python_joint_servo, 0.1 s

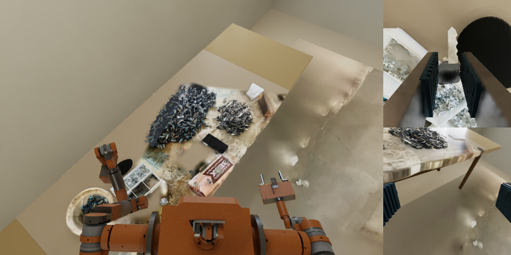R joints 68 -69 -84 -119 12 29 -9, 382 -390 117, 93 1 -36, 12 -95 29, 88. L joints -110 -95 75 -116 13 133 -69, 373 492 89, 1 0 -100, 100 2 1, 19. Camera -88 39 1325, 54 2 -84, 3 -100 0
right.servo_j([1.192, -1.206, -1.467, -2.085, 0.218, 0.511, -0.151])
right.gripper.move(0.088)
left.servo_j([-1.922, -1.656, 1.302, -2.017, 0.232, 2.316, -1.200])
left.gripper.move(0.019)

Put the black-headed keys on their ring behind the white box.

left.servo_j([-1.889, -1.652, 1.273, -1.990, 0.220, 2.252, -1.206])
left.gripper.move(0.000)
